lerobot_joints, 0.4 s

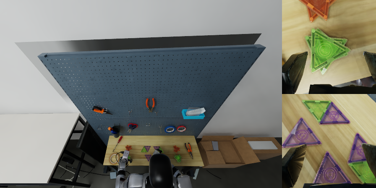R joints -18 -16 37 12 -5 20 11, 250 -4 46, 53 56 -64, 81 -57 17, 81. L joints 0 34 3 9 -18 38 -21, 206 263 36, 45 -12 -88, -23 -97 1, 81. Camera -51 79 1237, 69 5 -73, 3 -100 -4
{"right_j1.pos": -18.1, "right_j2.pos": -15.9, "right_j3.pos": 37.2, "right_j4.pos": 11.7, "right_j5.pos": -5.2, "right_j6.pos": 20.3, "right_j7.pos": 10.7, "right_grip.pos": 99, "left_j1.pos": 0.1, "left_j2.pos": 34.4, "left_j3.pos": 3.4, "left_j4.pos": 8.7, "left_j5.pos": -17.6, "left_j6.pos": 37.7, "left_j7.pos": -21.2, "left_grip.pos": 99}

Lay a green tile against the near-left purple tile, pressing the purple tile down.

{"right_j1.pos": -17.6, "right_j2.pos": -16.1, "right_j3.pos": 37.2, "right_j4.pos": 11.7, "right_j5.pos": -5.1, "right_j6.pos": 19.9, "right_j7.pos": 10.5, "right_grip.pos": 99, "left_j1.pos": 0.1, "left_j2.pos": 35.1, "left_j3.pos": 4.4, "left_j4.pos": 8.7, "left_j5.pos": -18.0, "left_j6.pos": 36.9, "left_j7.pos": -21.3, "left_grip.pos": 100}
